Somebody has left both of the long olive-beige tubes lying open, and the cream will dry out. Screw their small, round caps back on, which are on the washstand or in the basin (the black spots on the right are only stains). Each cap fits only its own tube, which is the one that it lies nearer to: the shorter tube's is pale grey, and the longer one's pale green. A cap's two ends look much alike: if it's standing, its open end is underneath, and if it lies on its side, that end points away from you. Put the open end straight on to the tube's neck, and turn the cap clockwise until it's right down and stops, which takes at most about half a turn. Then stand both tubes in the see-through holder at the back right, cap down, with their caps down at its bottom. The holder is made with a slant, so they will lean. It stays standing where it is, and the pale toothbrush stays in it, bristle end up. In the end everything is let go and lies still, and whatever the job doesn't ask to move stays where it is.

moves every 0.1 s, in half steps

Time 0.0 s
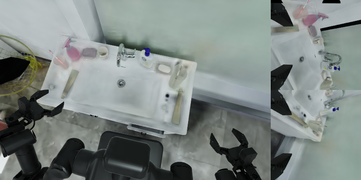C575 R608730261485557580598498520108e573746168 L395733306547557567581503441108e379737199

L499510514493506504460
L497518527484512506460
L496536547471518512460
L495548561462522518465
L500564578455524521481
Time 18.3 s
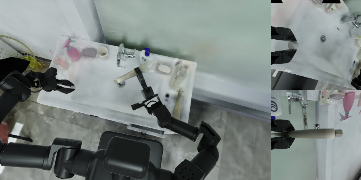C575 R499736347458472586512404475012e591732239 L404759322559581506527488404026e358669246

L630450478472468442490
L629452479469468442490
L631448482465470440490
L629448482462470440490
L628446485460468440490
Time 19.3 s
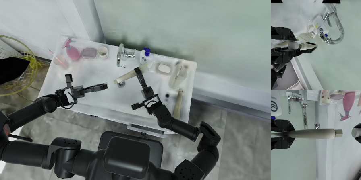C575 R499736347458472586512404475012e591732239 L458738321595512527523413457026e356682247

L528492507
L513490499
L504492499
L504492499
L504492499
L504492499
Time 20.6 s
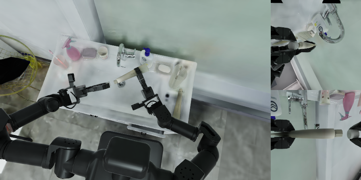C575 R499736347458472586512404475012e591732239 L461736322596510527521412457026e356685248

L518506500502500496490
L520506501
L517506504500498497490
L515502505
L512502505
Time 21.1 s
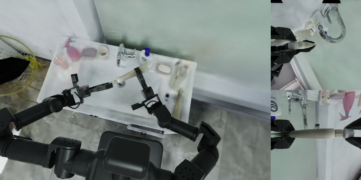C575 R499736347458472586512404475012e591732239 L466737322596507528519412456026e357690250

L511500506
L510500505
L512500505
L515500505
L517498507
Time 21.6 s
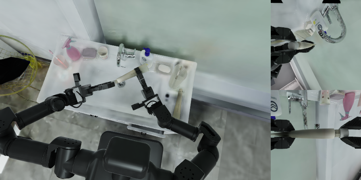C575 R500736347458472586512404475012e591732239 L468737324596507528519412457026e357693251

L517498507
L515500505
L512500505
R496498498 L507498502
R493498498 L504496499
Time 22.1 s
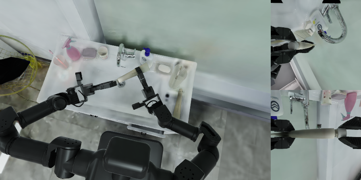C575 R501736347459472587512404475012e591732239 L471738325596507528520412457026e358695252

R493498498 L503496500
R495498497 L503496500
R495500497 L503496500
R495500497 L503496500
R495498497 L503496500
R495498497 L503496500
R495498497
R495500497
R495500497
R495498497
R495498497
R495498497 L503498500518500508490
R495500497 L503498500533500516490
R495500497 L501498501552500526490
R495500497 L501498501570500534490
R495500497 L503498503574498536490
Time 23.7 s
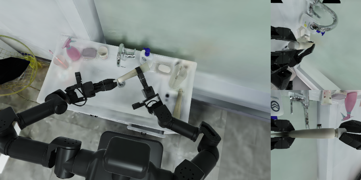C575 R501736348459473587512404475012e591732239 L471739325593516533536447423026e357694251

R495500497 L503498503574498536490
R493500495 L501496501574500536490
R493498495 L500496500577500536490
R492498497 L500496500562500528490
R493500495 L500496500545498521490
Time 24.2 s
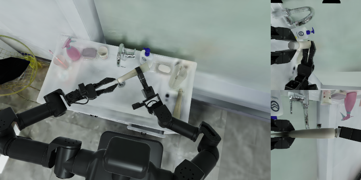C575 R501736347459473587512404475012e591732239 L471739326587519545543516411026e357692251

R495500497 L500496503536498516490
R496500498 L500496500528500513490
L500496500514500506490
hold
hold
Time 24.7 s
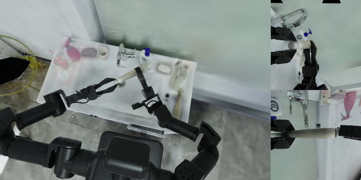C575 R500736347458472587512404475012e591732239 L471739326586518549541533415026e357691251

hold
L500498500507500502508
L500498500512500505500
L499498501519500510500
L499496501528500513500
L499496501539500519500
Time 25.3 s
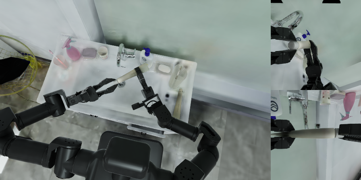C575 R500736347458473587512404475012e591732239 L471739326584516552537552423026e357691251

L499496501547498523500
L499494501556498527500
L500494503565500531500
L501494501566500532500
L500494500566498532500
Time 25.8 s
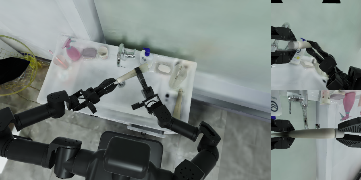C575 R500736347458473587512404475012e591732239 L470739327580507559517593466026e357688250

L501494499566498532500
L503496497566500532500
L502498496558500529500
L502498496551498524508
L502500496540500518500
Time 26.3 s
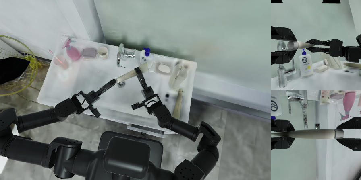C575 R500735347458472586513404475012e591732239 L470738328579495561490597521026e357689250

L502502496529500514500
L500504497515500508500
L499504499
hold
hold
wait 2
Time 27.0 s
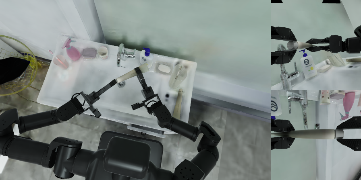C575 R500736347458472586513404475012e591732239 L470738327580493560486594531026e357690250

L493502495500500500522
L488502492500500500522
L468504485497498500517
L455504479493496498507
R514498504503502495490 L488512487470490484500
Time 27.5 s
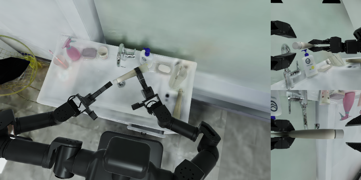C575 R500736347458472586512404475012e591731239 L464738325578493562488596525048e357685249

R526496509505504490490 L527516497447486467500
R555492520510510481490 L556516493434488459500
R576490529514512474490 L561516491433490461500
R604486539518516463490 L570518486432492459500
R619482544520518456490 L575522485430494460500
